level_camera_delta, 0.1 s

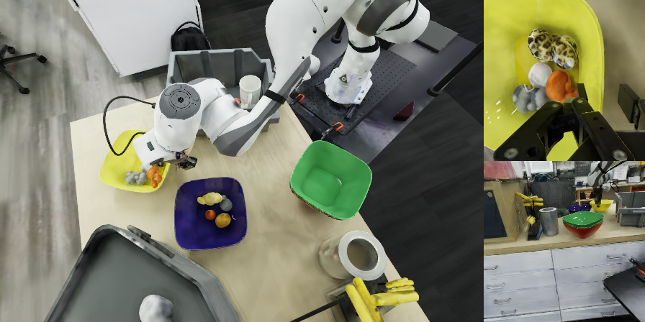R -223 627 297, -35 93 9, 91 36 -20, 38. Camera 703, 0 90 44, 100 0 0

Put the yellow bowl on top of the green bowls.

R498501497498498500501
